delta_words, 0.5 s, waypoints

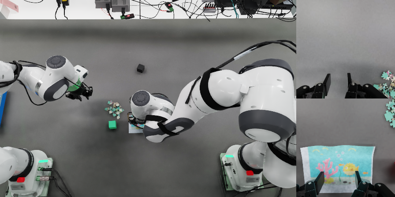R -16 1003 280, 0 100 0, 100 0 4, 62. L -338 948 409, 0 100 0, 97 0 23, 36. Camera 1024, 2 92 40, 100 -2 0

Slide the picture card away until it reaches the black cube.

R left 4 down 12 away 5 tipaway 0 open 1 L right 0 close 1
